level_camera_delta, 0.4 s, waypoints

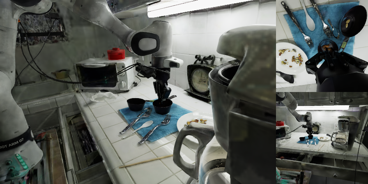R 87 322 684, -2 100 -1, -33 0 94, 18. Camera 374, -3 36 93, 100 7 0

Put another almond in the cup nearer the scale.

R505518503501500497514
